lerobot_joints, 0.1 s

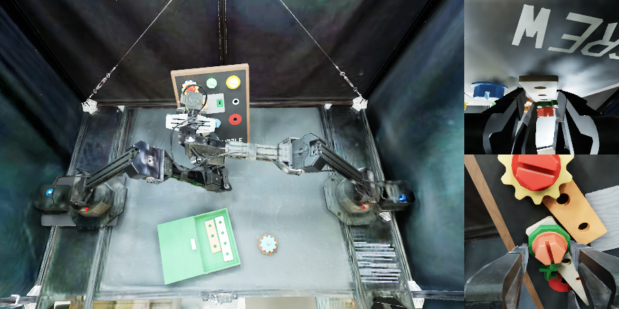R joints -7 46 -48 -63 79 97, 254 112 218, 89 11 -43, 1 -98 -21, 39. L joints 5 51 0 94 117 -151, 229 79 141, 87 30 40, -22 95 -22, 30. Camera -286 -20 962, 44 -1 -90, -1 -100 0
{"right_j1.pos": -7.0, "right_j2.pos": 45.9, "right_j3.pos": -48.0, "right_j4.pos": -63.5, "right_j5.pos": 79.0, "right_j6.pos": 97.0, "right_grip.pos": 67, "left_j1.pos": 4.5, "left_j2.pos": 50.8, "left_j3.pos": 0.3, "left_j4.pos": 94.4, "left_j5.pos": 116.9, "left_j6.pos": -150.7, "left_grip.pos": 51}

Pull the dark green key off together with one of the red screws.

{"right_j1.pos": -6.6, "right_j2.pos": 44.9, "right_j3.pos": -47.2, "right_j4.pos": -63.4, "right_j5.pos": 79.3, "right_j6.pos": 97.2, "right_grip.pos": 1, "left_j1.pos": 4.5, "left_j2.pos": 50.8, "left_j3.pos": 0.3, "left_j4.pos": 94.4, "left_j5.pos": 116.9, "left_j6.pos": -150.6, "left_grip.pos": 0}
